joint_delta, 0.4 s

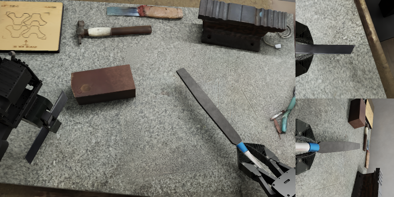R joints 55 -43 -18 -126 -36 7 24, 306 -255 62, 67 57 -47, 59 -80 -13, 20. L joints -52 60 -60 -108 -24 -66 -87, 326 234 90, -1 -1 -100, 34 94 -1, 21. Camera 143 1 855, 33 -1 -94, 7 -100 3

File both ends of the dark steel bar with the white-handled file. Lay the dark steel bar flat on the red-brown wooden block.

R502531516425410570441480 L515468509447510894446479
